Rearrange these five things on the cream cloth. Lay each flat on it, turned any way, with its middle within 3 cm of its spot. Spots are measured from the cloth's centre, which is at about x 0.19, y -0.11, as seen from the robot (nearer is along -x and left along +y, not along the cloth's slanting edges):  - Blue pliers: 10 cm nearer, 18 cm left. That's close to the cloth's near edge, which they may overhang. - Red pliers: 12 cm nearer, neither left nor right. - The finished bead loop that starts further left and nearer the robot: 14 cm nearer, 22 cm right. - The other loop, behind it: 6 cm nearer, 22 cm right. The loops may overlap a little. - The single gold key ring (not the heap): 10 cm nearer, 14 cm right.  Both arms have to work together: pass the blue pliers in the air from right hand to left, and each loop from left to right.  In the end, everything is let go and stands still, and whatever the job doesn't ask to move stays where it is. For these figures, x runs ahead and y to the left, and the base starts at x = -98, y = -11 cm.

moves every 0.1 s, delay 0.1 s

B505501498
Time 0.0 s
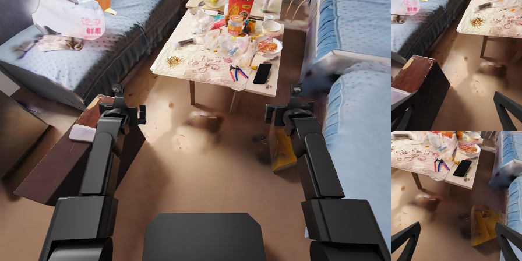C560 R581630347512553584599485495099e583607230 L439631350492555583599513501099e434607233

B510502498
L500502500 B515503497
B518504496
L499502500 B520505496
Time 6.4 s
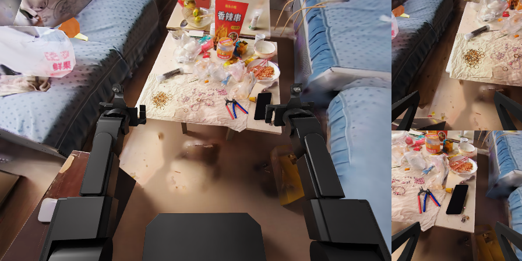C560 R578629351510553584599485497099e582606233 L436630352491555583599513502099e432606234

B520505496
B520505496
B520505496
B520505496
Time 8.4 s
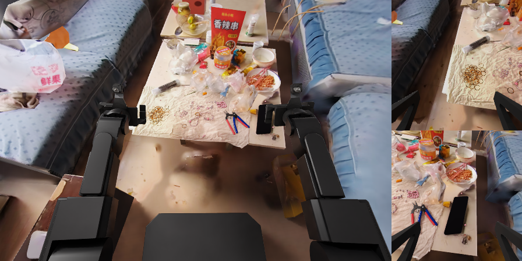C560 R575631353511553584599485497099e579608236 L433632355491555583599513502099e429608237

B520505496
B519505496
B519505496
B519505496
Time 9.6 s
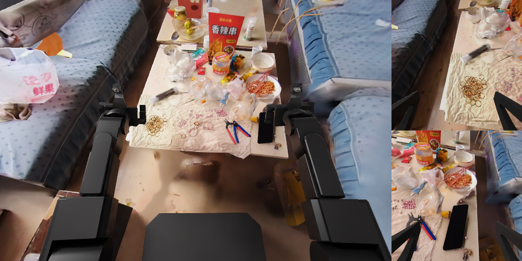C559 R579629353511553584599485496099e582606235 L437630354491555583599513502099e433606237

B519505496
B519505496
B519505497
B520505497
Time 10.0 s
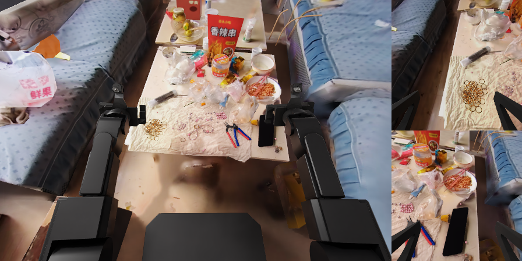C560 R577626350512553584599485496099e579604232 L435627352492555583599513501099e430603234

B520505496
B520505496
B520505496
B520505496
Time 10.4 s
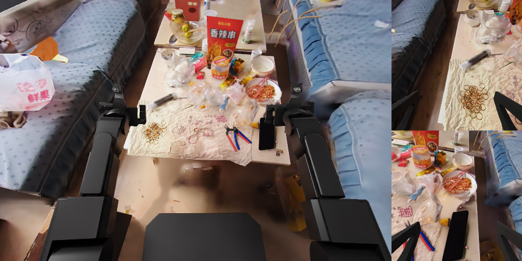C560 R575629351512553584599485495099e578606233 L433630354492555583599513501099e428606236

B520506496
B520506496
B520506497
B519505496
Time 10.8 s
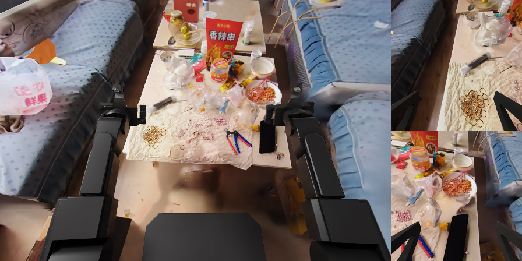C560 R579626351511553584599485496099e581604233 L437627353492555583599513501099e432603236

B519505496
B519505496
B520505496
B520505497
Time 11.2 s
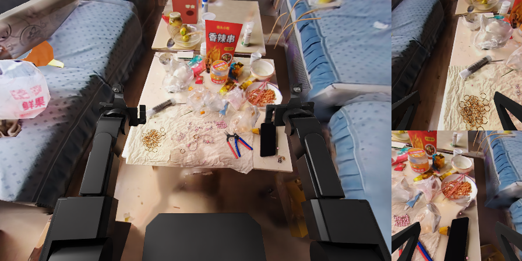C560 R580628352511553584599485497099e583605234 L438629353491555583599513502099e434605236

B520505496
B520505496
B520505496
B520505496
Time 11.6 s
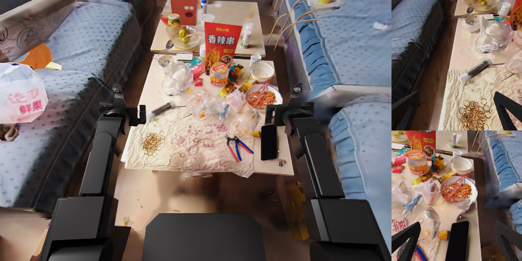C560 R579628354511553584599485496099e582605236 L437629356492555583599513501099e432605238

B520505496
B520505496
B519505497
B519505497
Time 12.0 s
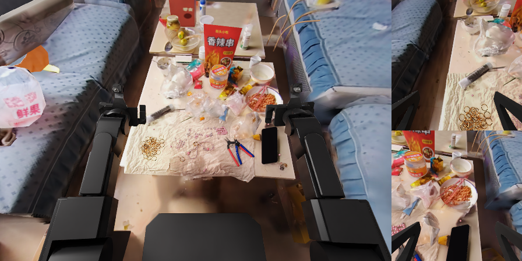C560 R579628354511553584599485496099e582605237 L437629356491555583599513502099e433605238

B519505497
B520505496
B520505496
B520505496
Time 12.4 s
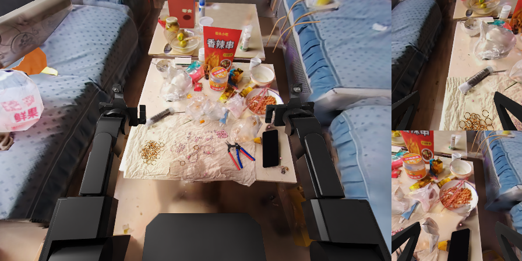C560 R576629351510553584599485497099e580606233 L434630351490555583599513503099e431606234

B520504496
B520504496
B520504496
B520504496
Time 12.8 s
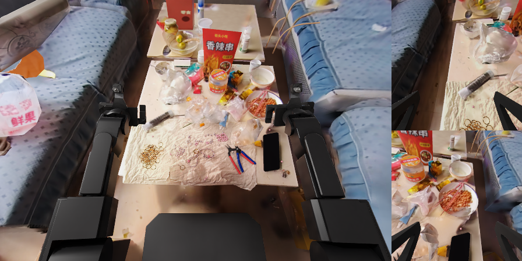C560 R577628351511553584599485497099e581605233 L435629352491555583599513502099e432605234

B520504496
B520504496
B520504496
B520503497
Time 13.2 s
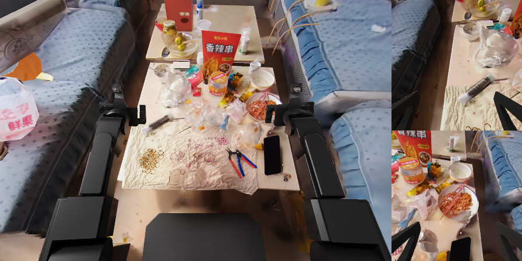C560 R578629351511553584599485496099e581606233 L436630353492555583599513501099e432606235

B520503497
B520503496
B520503496
B520503496
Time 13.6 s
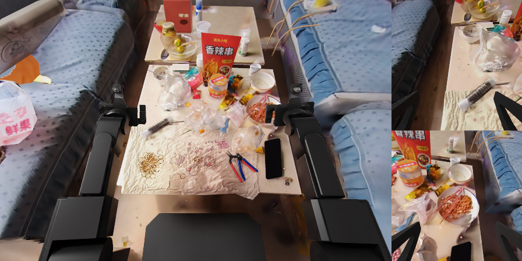C560 R581629352511553584599485496099e584606234 L439630354491555583599513502099e435606236

B520503496
B520503496
B520503496
B520503496
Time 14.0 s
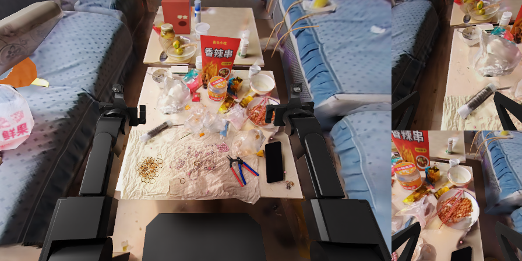C561 R579630349511553584599485496099e582607231 L437631350491555583599513502099e433607232

B520503497
B520503497
B520503496
B520503496
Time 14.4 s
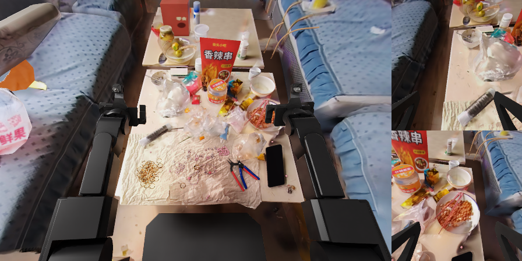C560 R580628348511553584599485496099e583605230 L438629349491555583599513502099e434605232

B520503496
B521503496
B521503496
B521503496
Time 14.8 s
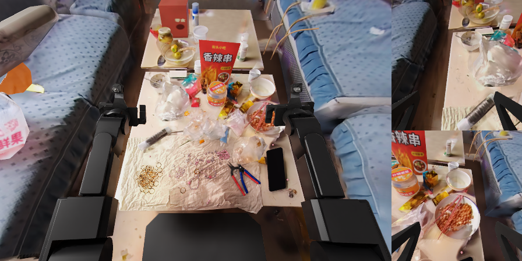C560 R577628353512553584599485496099e580605235 L435629355492555583599513501099e430605238

B520503496
B520503496
B520503497
B520504496
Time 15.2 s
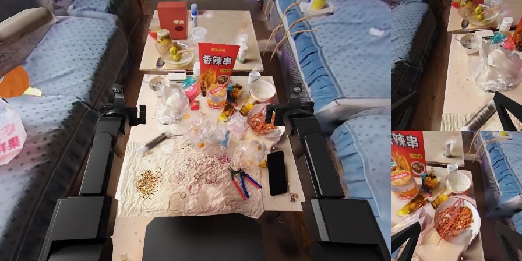C560 R579629350512553584599485496099e581606233 L437630353492555583599513501099e432606235

B520504496
B515503497
B511501499
B506500499
